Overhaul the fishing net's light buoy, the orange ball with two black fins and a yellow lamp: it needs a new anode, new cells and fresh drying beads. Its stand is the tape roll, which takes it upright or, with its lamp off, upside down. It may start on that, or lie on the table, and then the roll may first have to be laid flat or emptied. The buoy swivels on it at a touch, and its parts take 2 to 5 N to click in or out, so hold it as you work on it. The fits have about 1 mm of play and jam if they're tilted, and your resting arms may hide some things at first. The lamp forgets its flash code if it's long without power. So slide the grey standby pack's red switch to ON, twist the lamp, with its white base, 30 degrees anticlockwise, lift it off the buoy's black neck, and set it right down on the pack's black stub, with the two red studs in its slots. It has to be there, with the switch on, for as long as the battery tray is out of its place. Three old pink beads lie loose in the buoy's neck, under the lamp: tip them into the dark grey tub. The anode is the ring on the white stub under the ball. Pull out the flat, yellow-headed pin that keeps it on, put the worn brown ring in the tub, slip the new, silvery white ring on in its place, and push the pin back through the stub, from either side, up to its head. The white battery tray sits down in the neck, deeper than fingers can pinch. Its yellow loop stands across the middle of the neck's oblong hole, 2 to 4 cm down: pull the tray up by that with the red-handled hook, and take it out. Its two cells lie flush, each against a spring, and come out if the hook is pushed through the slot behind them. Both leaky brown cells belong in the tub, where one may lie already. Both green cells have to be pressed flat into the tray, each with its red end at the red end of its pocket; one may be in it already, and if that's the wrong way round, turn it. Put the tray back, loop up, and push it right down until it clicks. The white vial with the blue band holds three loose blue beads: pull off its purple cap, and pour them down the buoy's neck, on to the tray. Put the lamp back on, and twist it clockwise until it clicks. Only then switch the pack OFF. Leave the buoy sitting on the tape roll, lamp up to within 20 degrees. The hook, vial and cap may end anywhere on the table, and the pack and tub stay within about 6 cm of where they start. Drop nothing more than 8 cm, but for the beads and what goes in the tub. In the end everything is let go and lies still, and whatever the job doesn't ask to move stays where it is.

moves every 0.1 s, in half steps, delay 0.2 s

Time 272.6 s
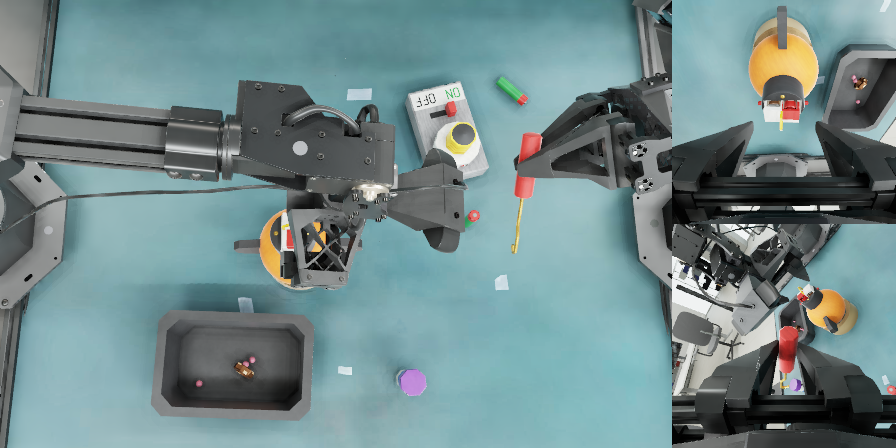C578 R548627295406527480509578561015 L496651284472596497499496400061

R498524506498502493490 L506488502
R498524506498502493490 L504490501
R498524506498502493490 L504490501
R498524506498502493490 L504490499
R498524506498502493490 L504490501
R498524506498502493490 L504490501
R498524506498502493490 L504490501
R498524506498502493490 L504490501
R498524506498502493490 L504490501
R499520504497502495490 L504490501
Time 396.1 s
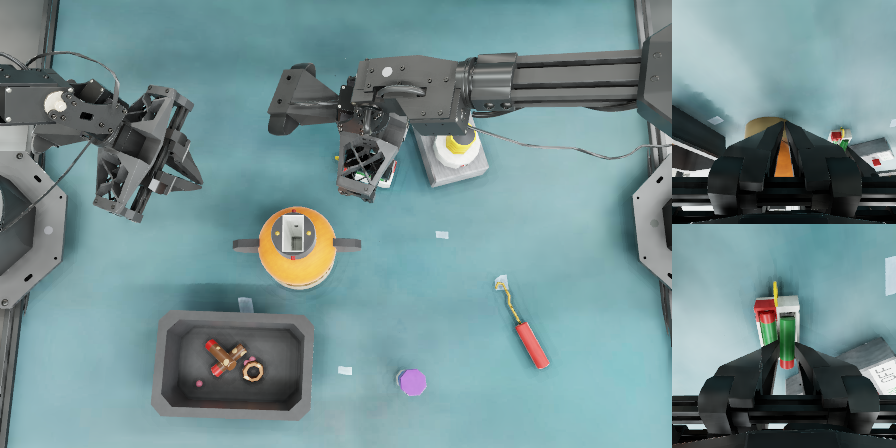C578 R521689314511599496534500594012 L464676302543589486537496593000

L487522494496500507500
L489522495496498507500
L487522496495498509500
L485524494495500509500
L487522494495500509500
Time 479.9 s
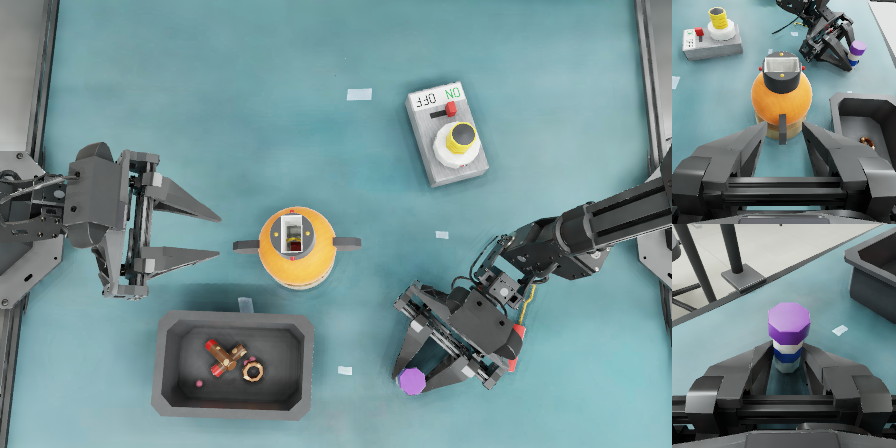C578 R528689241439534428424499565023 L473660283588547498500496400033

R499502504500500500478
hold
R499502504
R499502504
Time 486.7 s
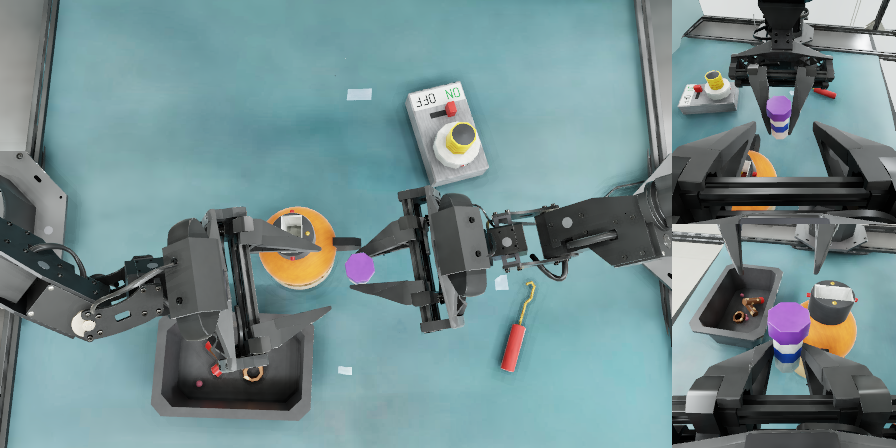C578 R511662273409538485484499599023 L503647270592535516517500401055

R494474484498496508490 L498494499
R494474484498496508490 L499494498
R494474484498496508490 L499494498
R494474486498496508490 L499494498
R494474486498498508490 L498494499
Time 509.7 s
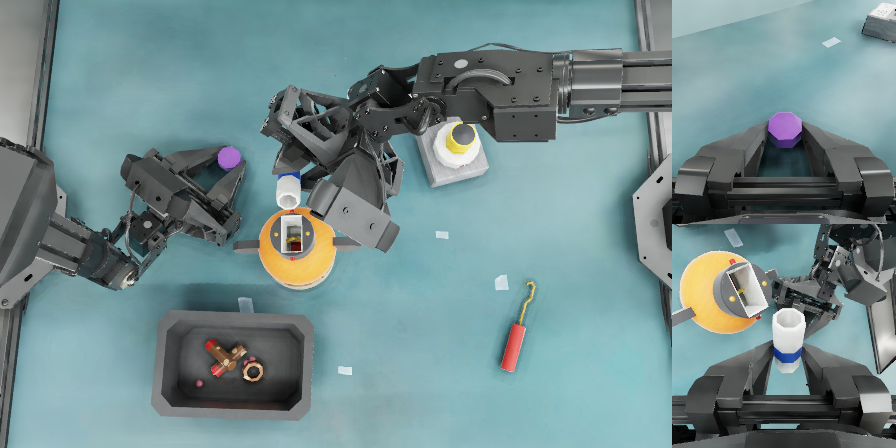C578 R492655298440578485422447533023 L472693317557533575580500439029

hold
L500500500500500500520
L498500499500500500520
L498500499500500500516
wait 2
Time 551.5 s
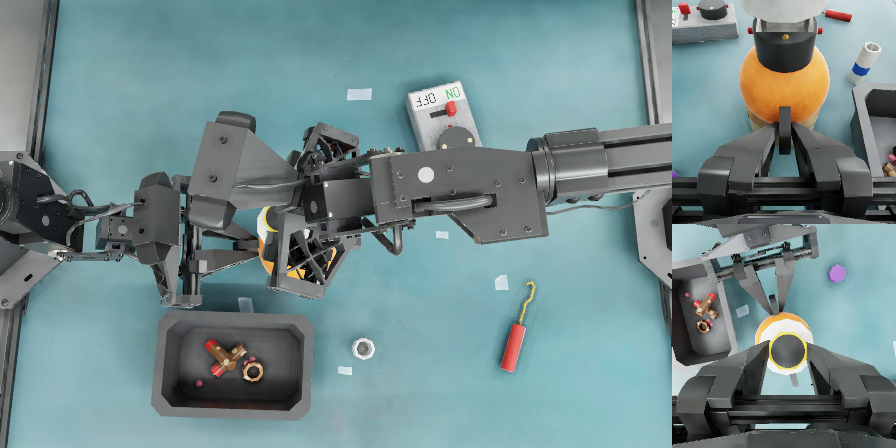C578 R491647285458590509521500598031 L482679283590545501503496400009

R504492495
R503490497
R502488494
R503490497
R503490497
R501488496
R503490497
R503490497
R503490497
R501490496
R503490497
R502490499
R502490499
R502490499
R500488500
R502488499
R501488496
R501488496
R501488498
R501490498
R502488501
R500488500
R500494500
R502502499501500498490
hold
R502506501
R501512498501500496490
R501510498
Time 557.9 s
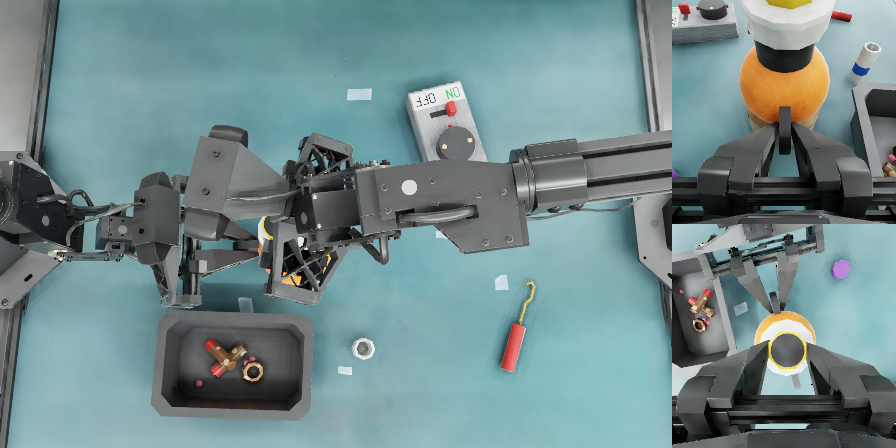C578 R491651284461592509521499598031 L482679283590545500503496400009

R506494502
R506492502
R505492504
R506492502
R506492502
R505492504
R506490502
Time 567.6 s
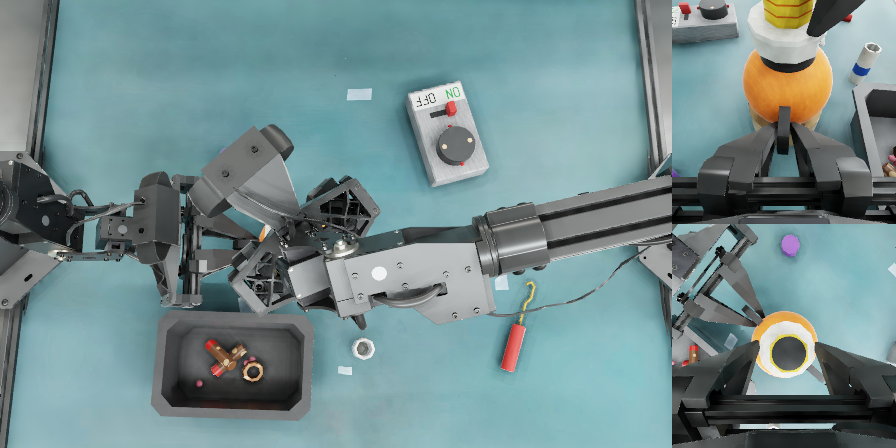C578 R493656285473590535575497567054 L482679283590545501503496400010

hold
hold
R501496498
hold
L500500500500500500525
L500500500500500500525
L500500500500500500519
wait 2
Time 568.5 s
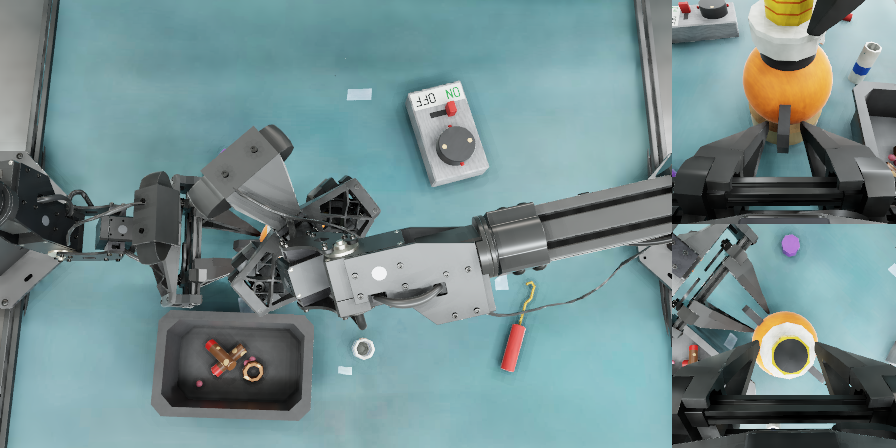C578 R493656285473590535574497567054 L482679283589545501503496400033

hold
hold
hold
hold
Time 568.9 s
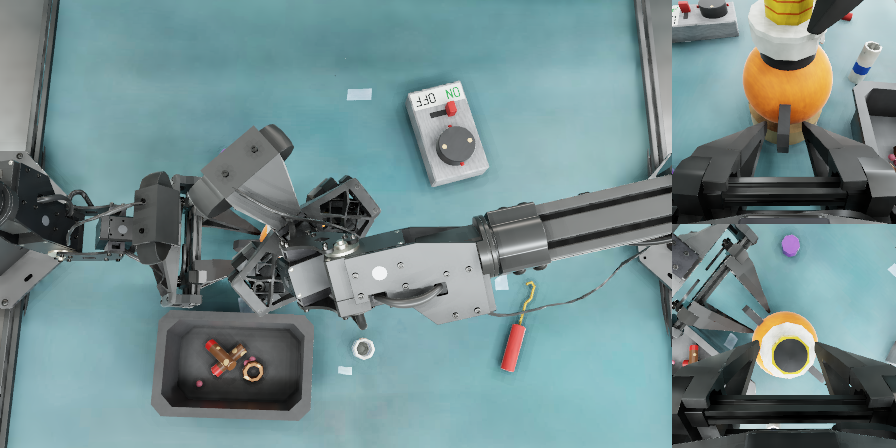C578 R493655285472590535574497567054 L482679283589545501503496400033

hold
hold
hold
hold
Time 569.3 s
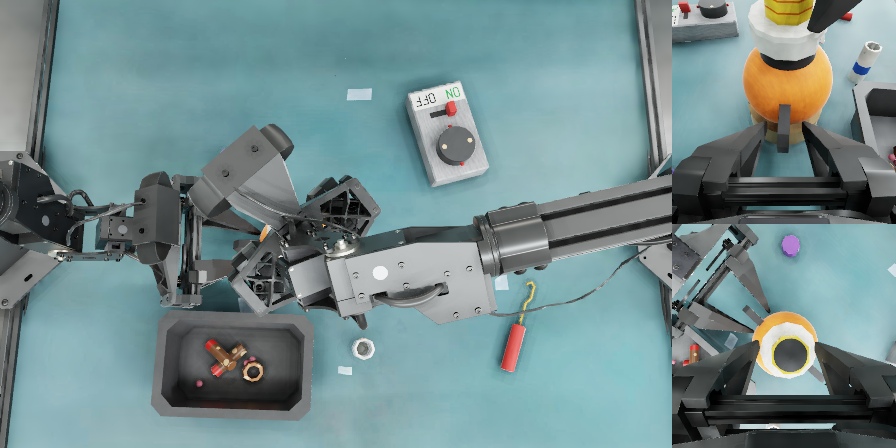C578 R493655285472590535574497567054 L482679283589545501503496400033

hold
hold
hold
R502474501 L482484499
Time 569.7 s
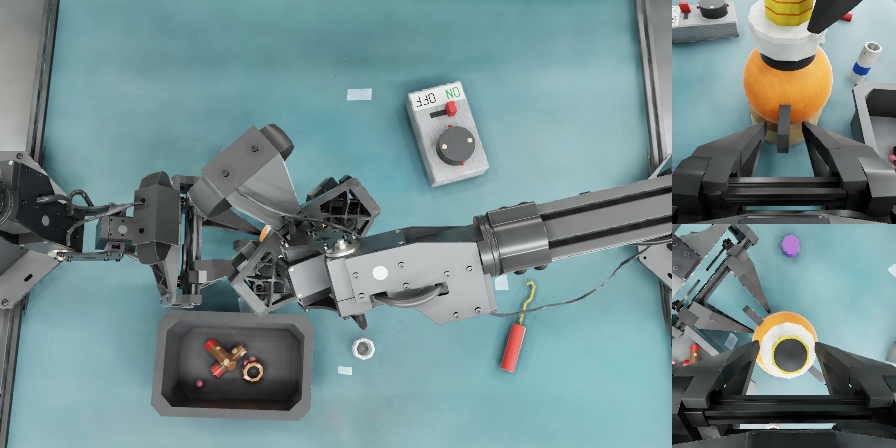C578 R493655285472590535574497567054 L482679283589545501503496400033

R501448502 L461470499
R516424517498502501500 L451452496
R532420532496506501500 L454444495
R545434547496510501500 L470434495
R553456560496514499500 L483430495
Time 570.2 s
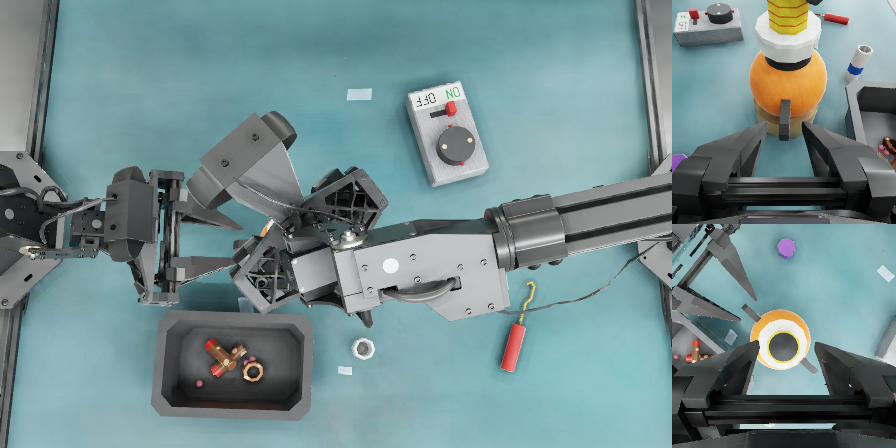C578 R497644287473590534575498566054 L475670283590544501503497400033

R556472558495512496500 L493428496
R558486557495512496500 L502450492
R560496557495512496500 L509472492492500498500
R560500557495512496500 L509486492
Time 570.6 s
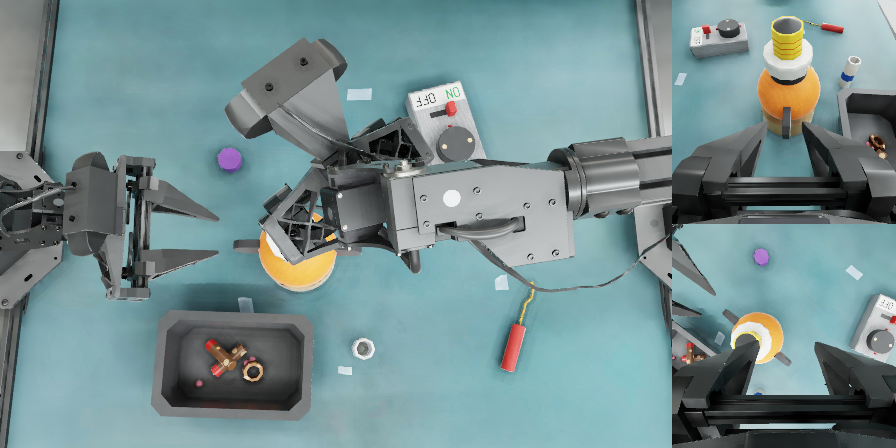C578 R505637296475591533579499561054 L472661283589545502503498400033

R560506557497512497500 L510490495
R560508557497512497500 L510490495
R560512557495512494500 L512490495
R560516557495512494500 L512490495
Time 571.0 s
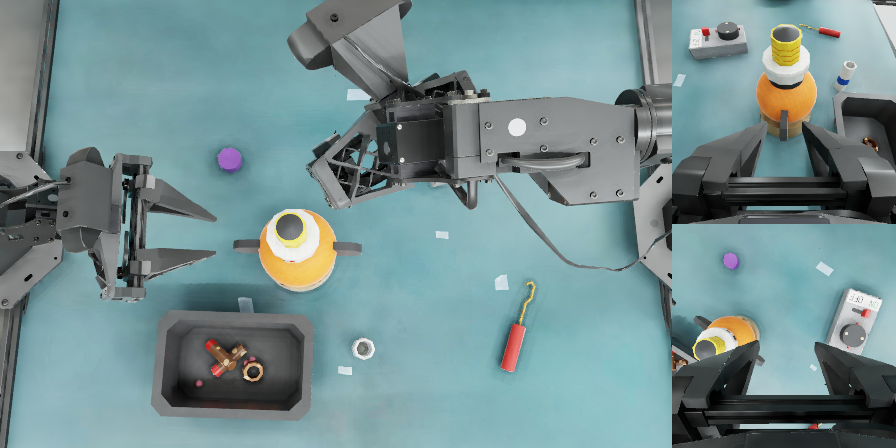C578 R516636305478592533584501555054 L472661283589545501503497400033

R562522560495512494500 L510492495
R555526554495512494500 L512490495
R552538551495512494500 L510492495
R550550548493512494500 L510490495
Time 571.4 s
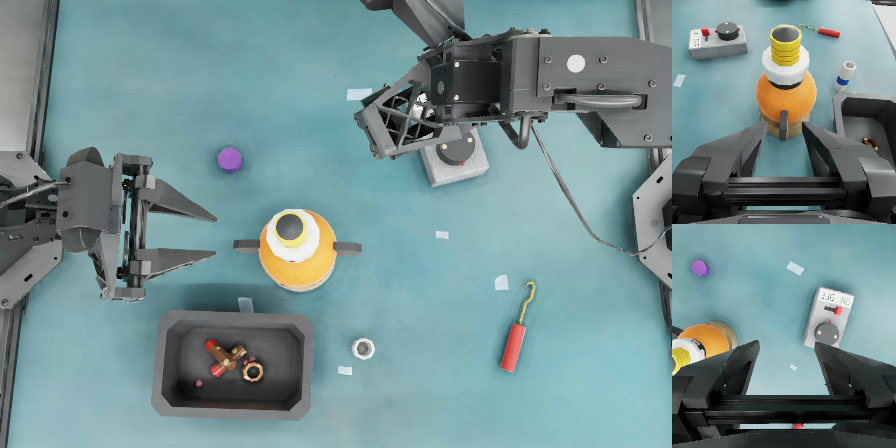C578 R527636315482593531588501548054 L472661283589545501503497400033

R540550541493510494500 L510490495
R535562537495512494500 L512490495
R532574532495512494500 L510490495
R529576527493512494500 L512490495
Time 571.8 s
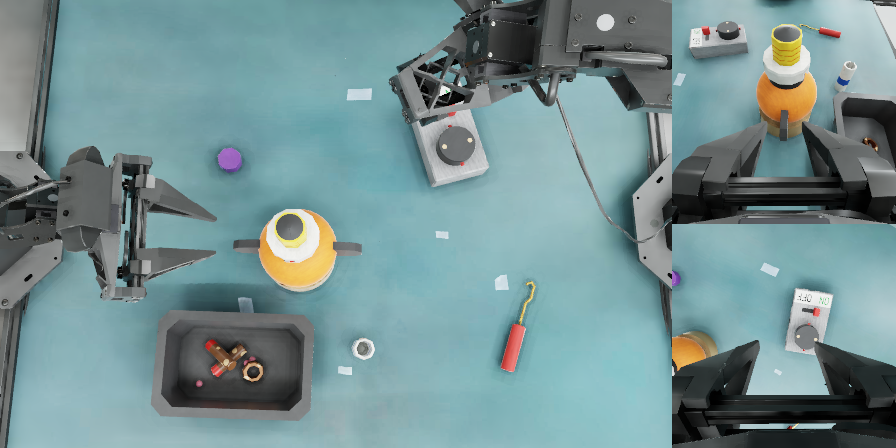C578 R535642323484594530591501542054 L472661283589545501503497400033

R527580527493512494500 L509492497
R526588524493512494500 L509492497
R523590521493512494500 L510492495
R516574515495510494500 L509492497
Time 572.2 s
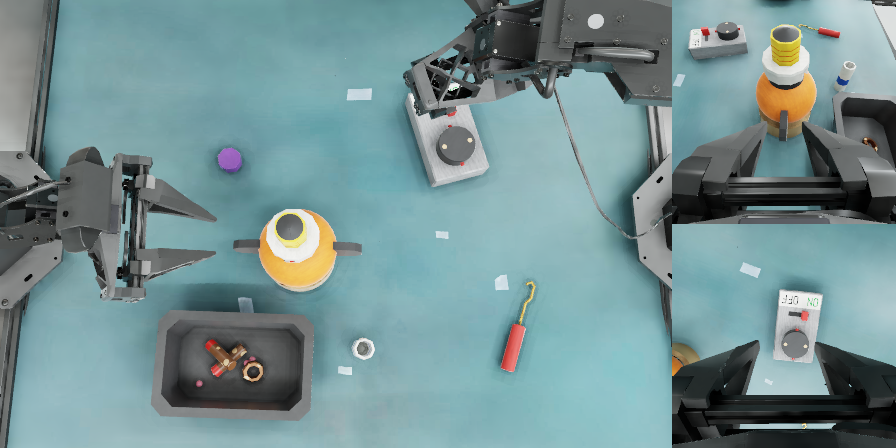C578 R540653327487595528593502537054 L472661283589545501503496400033

R513570512496508493500 L510492495
R514566510496506493500 L510492495
R514564510496506493500 L509492497
R516560511497508491500 L512490495
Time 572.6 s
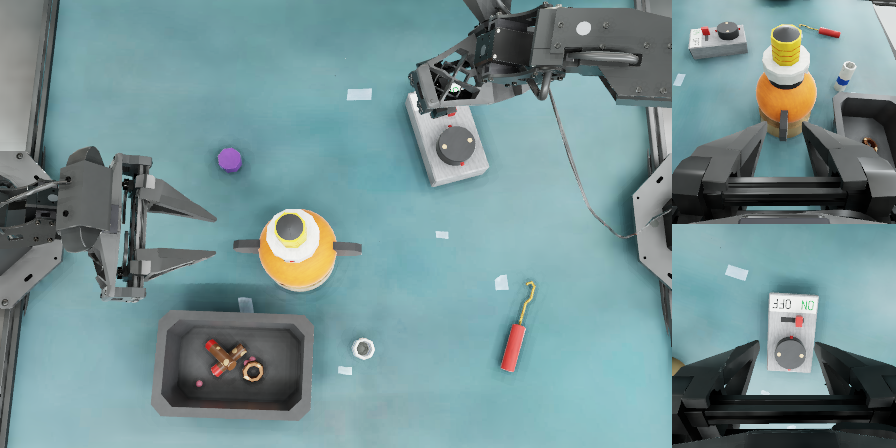C578 R542662330487595527595503532054 L472661283589545501503496400033

R514554510497506491500 L512490495
R512548508496504493500 L509492497
R511544505496504493500 L510492495
R511544505497504491500 L512490495
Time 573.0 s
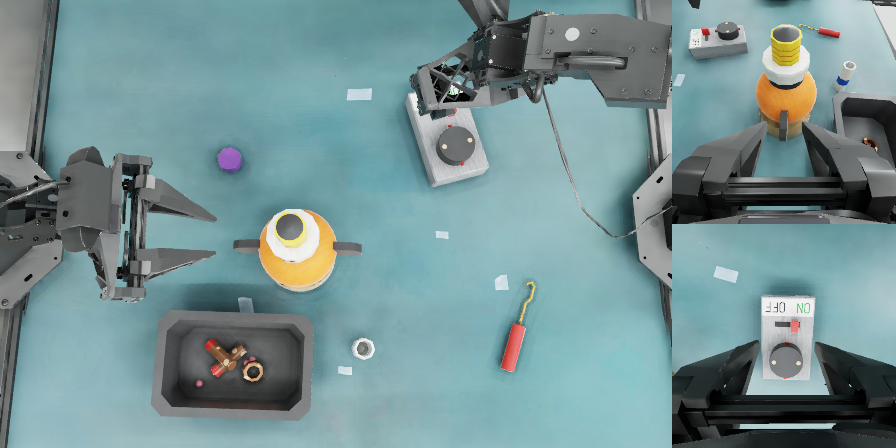C578 R543666331488596527595503530054 L472661283589545501503496400033

R512544503497504491500 L510492495
R512544503496504493500 L510492495
R511538505496504493500 L512490495
R510532503496504493500 L510492495
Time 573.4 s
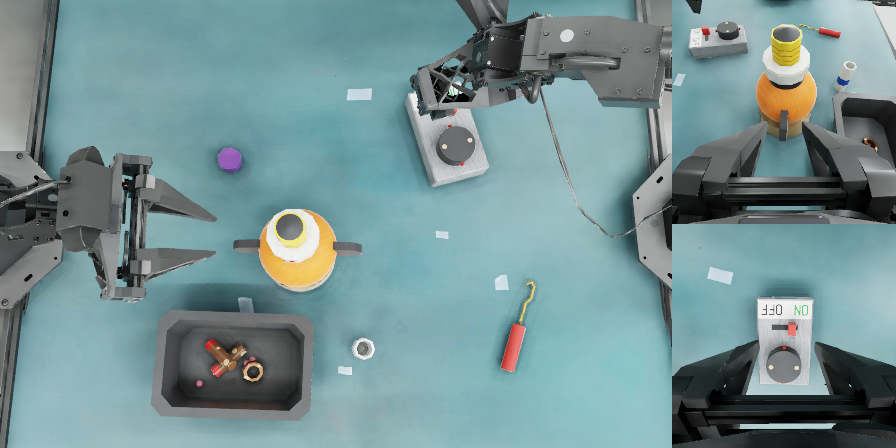C578 R544668331489596526596503529054 L472661283589545501503496400033

R508530500496502493500 L512490495
R508528500498502493500 L512490495
R508528500498502493500 L512490495
R508530500498502491500 L510492495
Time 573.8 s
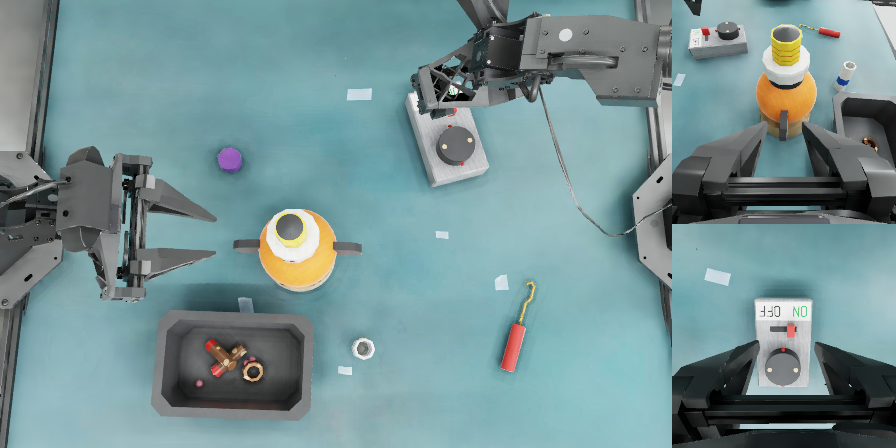C578 R544669332489596526596503528054 L472661283589545501503496400033

R508528500498502493500 L510492495
R508528500496502493500 L511490497
R506526500496502493500 L512490495
R508526500498502491500 L510492495
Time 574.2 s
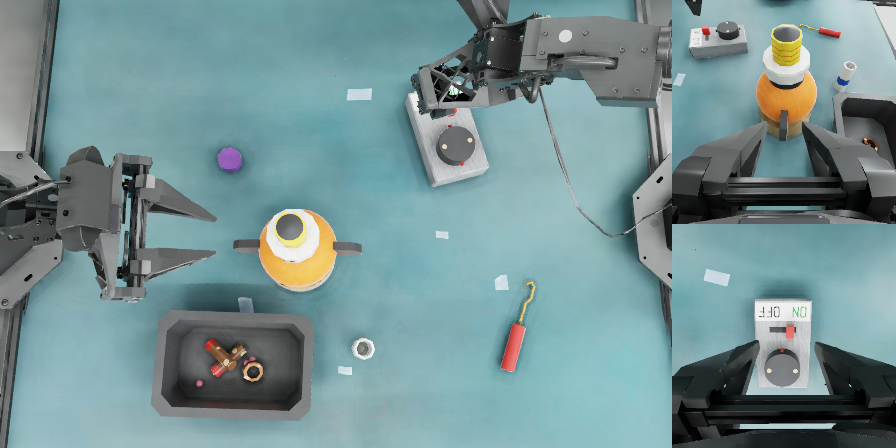C578 R544669332489596526596504528054 L472661283589545501503496400033

R506526500498500491500 L512490495
R506526500498500493500 L512490495
R505526497496500493500 L509490497
R507526498496502493500 L510492495
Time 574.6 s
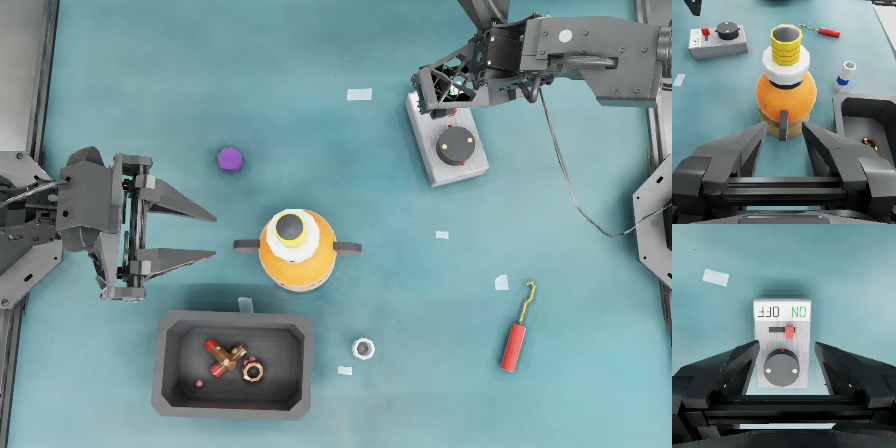C578 R544669332489596526596503528054 L472661283589545501503496400033

R506526500498502493500 L510490495
R506526500498500491500 L510492495
R506526500498500491500 L512490495
R506526500498500493500 L510492495
R504526499498500493500 L510492495
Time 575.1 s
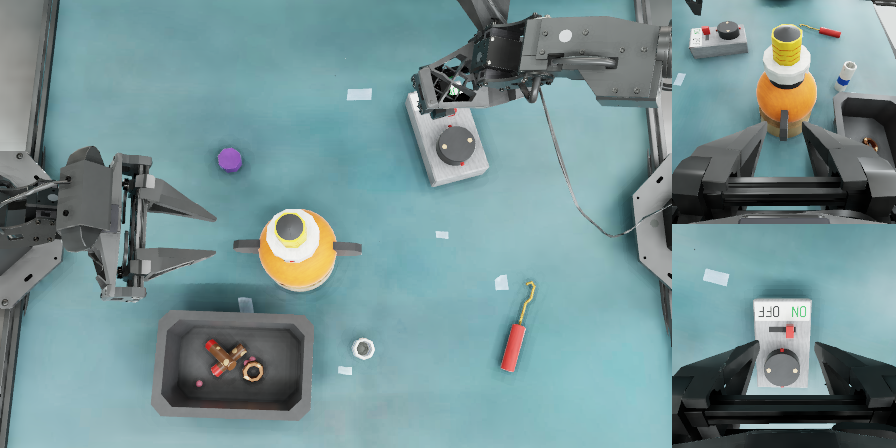C578 R545669332489596526596503528054 L472661283589545501503496400033

R506526500498502493500 L512490495
R507526498498502493500 L510492495
R507526498496500493500 L510492495
R507526498497500491500 L510492495
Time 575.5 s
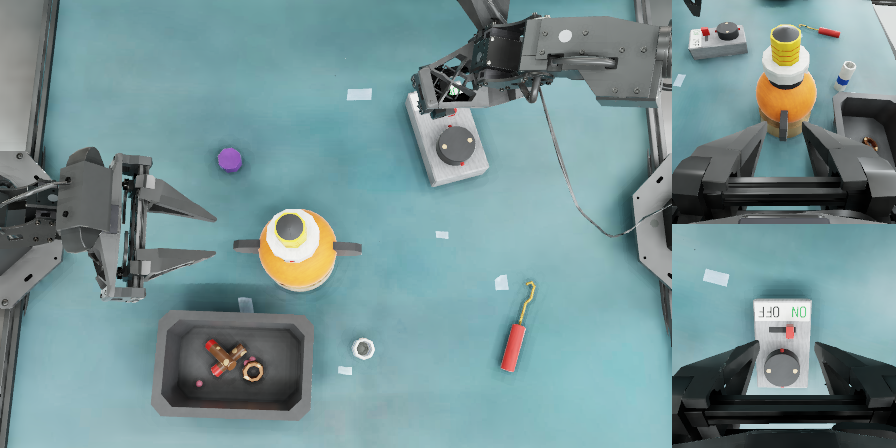C578 R544669332489596526596503528054 L472661283589545501503497400033

R507526498498502493500 L510492495
R506528500498500493500 L512490495
R506526500498500493500 L512490495
R507526498498500493500 L510492495
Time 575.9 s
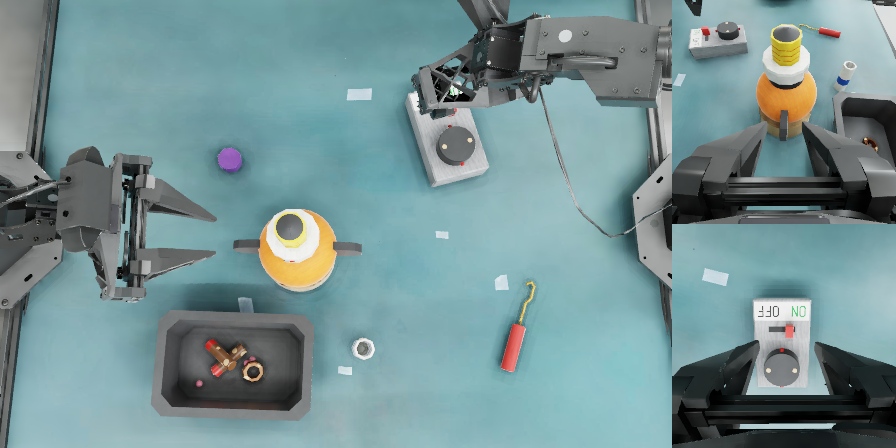C578 R544669332489596526596503528054 L472661283589545501503497400033

R507526498497500491500 L509492497
R508538500497502491472 L510492495
R508552502498502493472 L512490495
R507560504498500493484 L512490495
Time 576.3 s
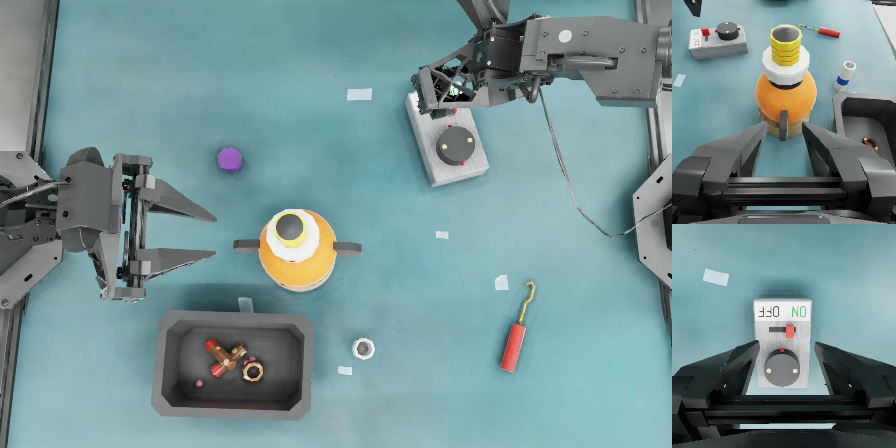C578 R545670332490596526596503528043 L472661283589545501503497400033

R511566505498502493500 L510490495
R513566504497502491500 L509492497
R513562504496502493500 L511490497
R514550502498502493500 L512490495
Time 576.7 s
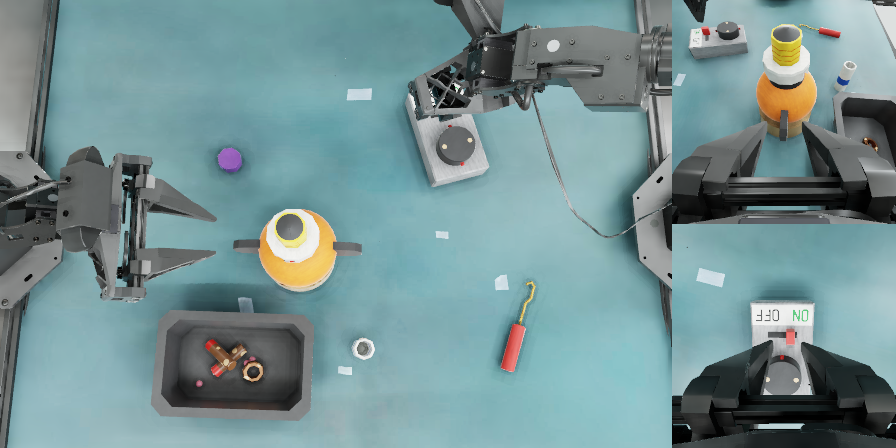C578 R544676332489596526596503528027 L472661283589545501503496400033

R512546501498502493500 L509492497
R510546501498502491500 L509492497
R511544499498502491500 L509492497
R513544500497502491500 L509492497
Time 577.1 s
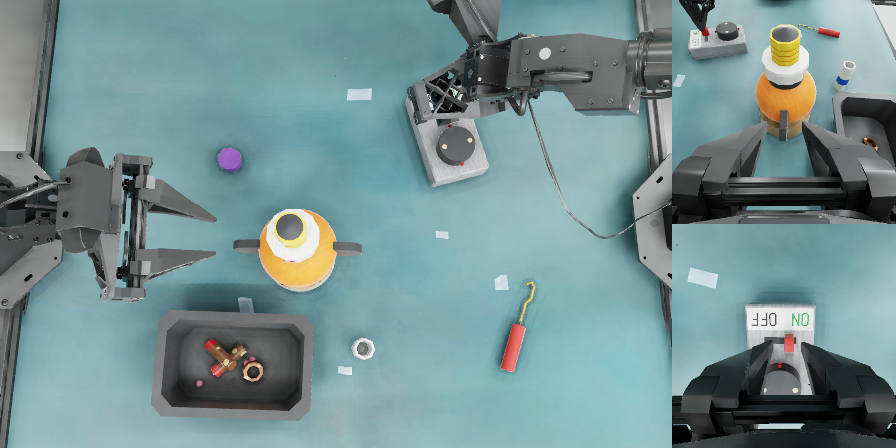C578 R544680333489596526596504528027 L472661283589545501502497400033

R511544497496502493500 L511490497
R513546498496502493500 L509492497
R513540500498502493500 L505496497
R513534500498502493500 L504498499
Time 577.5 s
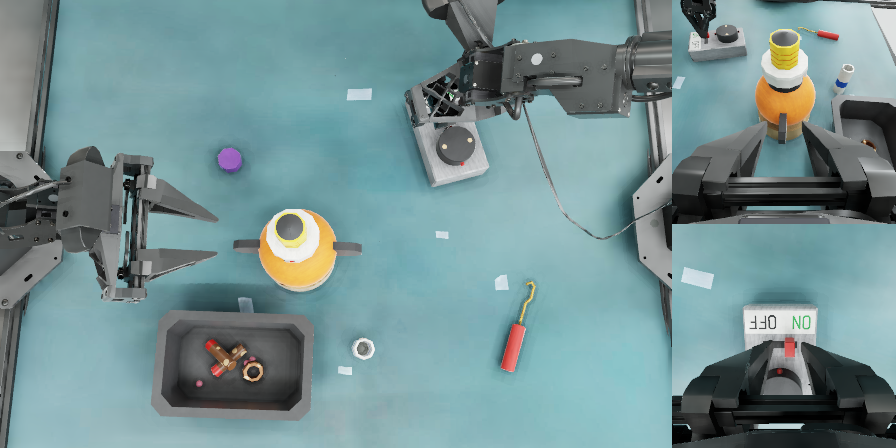C578 R544683333489596526596503528027 L473660283590544501503496400033

R513530500498502493500 L505498497
R513528500497502491500 L505498497
R513528500497502491500 L504498499
R513528500497502491500
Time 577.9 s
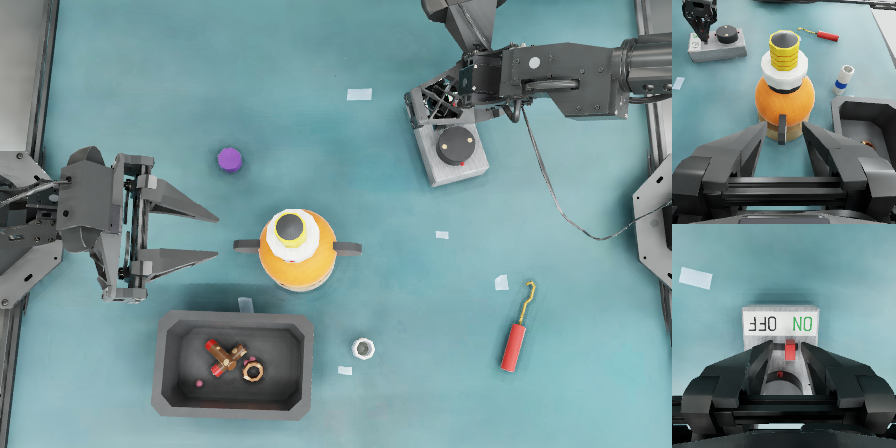C578 R544684333489596526596503528027 L473660283590544501503496400033

R511526499498502493500
R511524499498502493500 L504498499
R511524499498500493500 L504498499
R511524499498500493500
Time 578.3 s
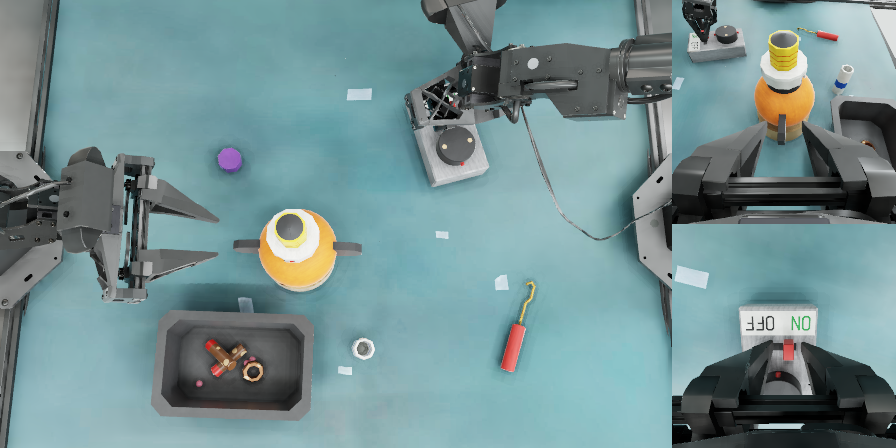C578 R545684333490596526596503528027 L473660282590545500502496400033

R511524499498502493500 L502498499
R511524499498502493500 L502496499
R511524499498502493500 L502496499
R511524499498502493500 L502496499
R511524499496502493500 L503496497
R511524497496500493500 L503496497
R511524499498502493500 L502498499
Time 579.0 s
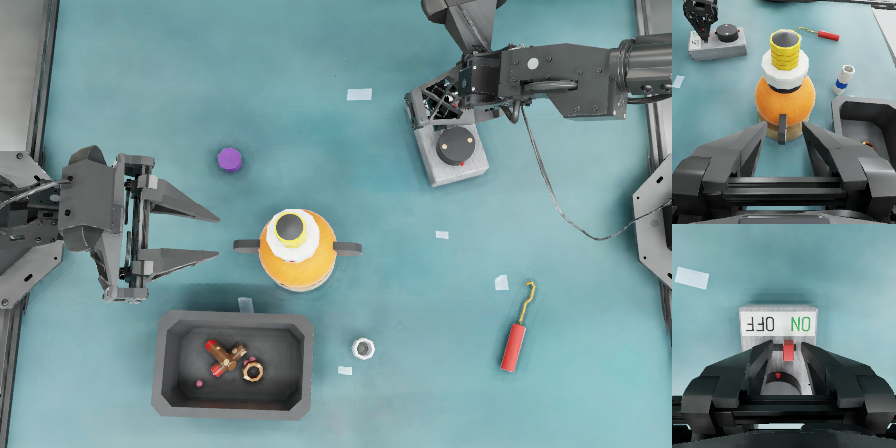C578 R545684333490596526596503528027 L473660283589545501503495400033

R510524501498502493500 L503496497
R510524501498500493500
R511524499498502493500
R511524499498502493500
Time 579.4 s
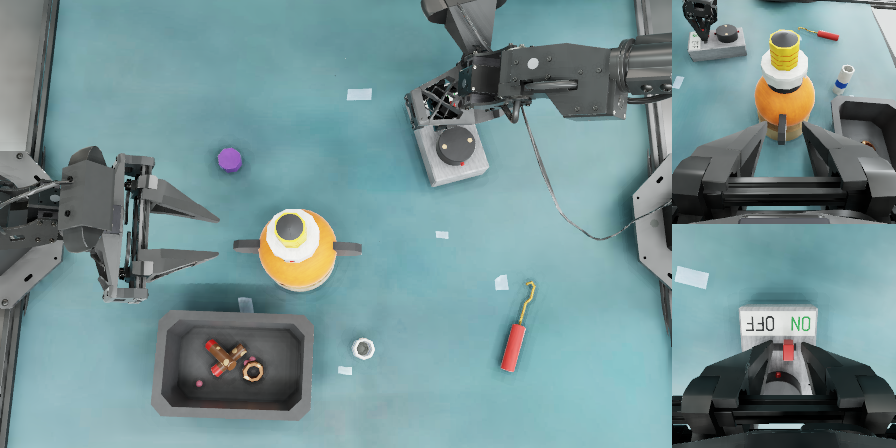C578 R545684333490596526596503528027 L473660283589545501503496400033

R509524498498502493500
R511524499498502493500 L502498499
R511524499498500493500
R511524499496500493500
R511524497496502493500
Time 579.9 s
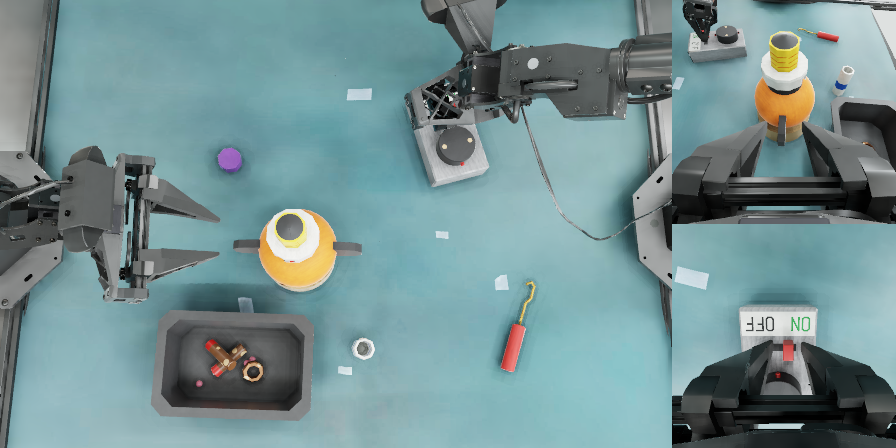C578 R545684333490596526596503528027 L473660282590544500502496400033

R511524499498502493500
R501522496498502493500
R493520496498502493500
R486518492497502495500
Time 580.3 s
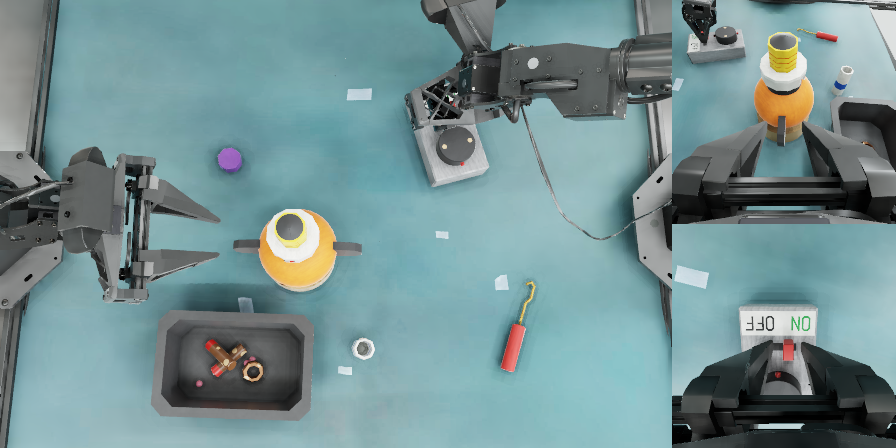C578 R545684333490596526596502528027 L473660282590544500502496400033

R480518490
R481518488497500495500
R483518489498500493500
R484516489497500495500
